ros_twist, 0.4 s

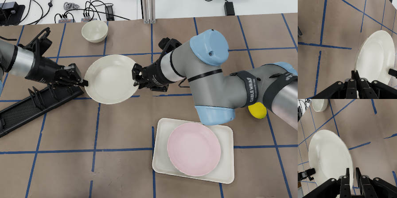R 492 38 222, 20 55 -81, -27 -76 -59, 18. L 504 228 219, 10 -59 -80, 15 -79 60, 4. Camera 173 -15 785, 42 3 -91, -2 -100 -4

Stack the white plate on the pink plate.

right_twist: {linear: {x: 0.000, y: -0.002, z: 0.000}, angular: {x: 0.00, y: 0.01, z: 0.00}}
right_gripper: {position: 0.000}
left_twist: {linear: {x: 0.000, y: 0.002, z: 0.000}, angular: {x: 0.01, y: 0.00, z: 0.00}}
left_gripper: {position: 0.000}
